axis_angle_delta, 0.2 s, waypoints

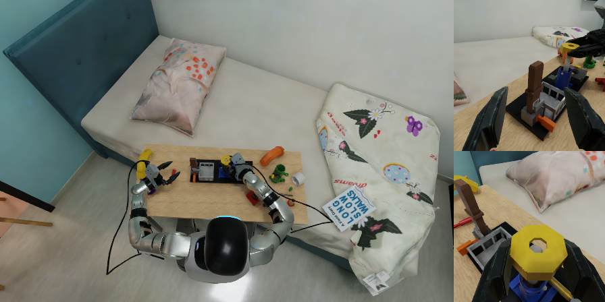R 393 2 235, 67 70 -25, 73 -69 0, 48. L 328 221 263, 68 -73 0, -73 -68 0, 59. Camera -105 -14 1226, 48 1 -87, 6 -100 2

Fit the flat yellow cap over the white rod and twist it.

right position: -0.1 0.0 -0.8; rotation: -0.17 0.80 0.57 0.5; gripper: 0.4
left position: 0.0 0.0 0.0; rotation: 0.75 -0.43 0.51 0.1; gripper: 6.0
